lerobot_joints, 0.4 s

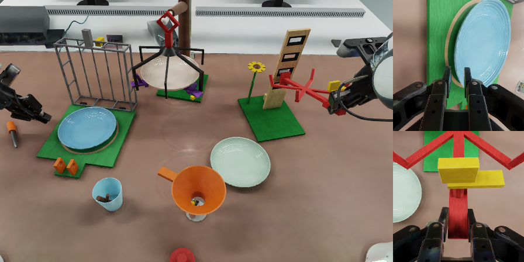R joints -3 -54 27 -167 27 133 -8, 337 -395 263, 30 6 -95, 21 -98 1, 23. L joints -2 17 14 -133 -58 122 59, 471 490 80, 1 -68 -74, -4 -74 68, 17. Camera -134 6 728, 65 -4 -76, -2 -100 3
{"right_j1.pos": -2.6, "right_j2.pos": -53.7, "right_j3.pos": 27.2, "right_j4.pos": -166.7, "right_j5.pos": 26.9, "right_j6.pos": 133.4, "right_j7.pos": -7.7, "right_grip.pos": 27, "left_j1.pos": -2.3, "left_j2.pos": 16.6, "left_j3.pos": 14.2, "left_j4.pos": -132.8, "left_j5.pos": -57.8, "left_j6.pos": 121.9, "left_j7.pos": 59.1, "left_grip.pos": 20}

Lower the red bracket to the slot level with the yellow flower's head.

{"right_j1.pos": -1.9, "right_j2.pos": -43.6, "right_j3.pos": 28.9, "right_j4.pos": -169.6, "right_j5.pos": 29.2, "right_j6.pos": 140.9, "right_j7.pos": -9.4, "right_grip.pos": 0, "left_j1.pos": -2.3, "left_j2.pos": 16.6, "left_j3.pos": 14.2, "left_j4.pos": -132.8, "left_j5.pos": -57.8, "left_j6.pos": 121.9, "left_j7.pos": 59.1, "left_grip.pos": 19}
